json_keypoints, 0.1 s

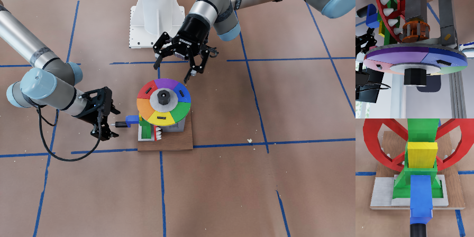R 521 -162 55, 2 50 -87, 100 -4 0, 86. L 499 21 305, 82 -51 -25, 53 85 0, 87. Camera 863 -5 804, -43 7 -90, 7 100 4
{"right": {"points": [519.0, -221.6, 159.3, 467.9, -159.6, 55.6, 573.9, -163.6, 55.2]}, "left": {"points": [400.0, 82.3, 334.8, 527.1, 66.7, 304.9, 470.5, -24.6, 305.0]}}

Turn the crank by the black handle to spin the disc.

{"right": {"points": [517.8, -220.2, 159.1, 466.3, -157.8, 55.6, 573.1, -161.6, 55.3]}, "left": {"points": [400.1, 82.4, 334.6, 527.2, 66.8, 304.7, 470.7, -24.4, 304.8]}}
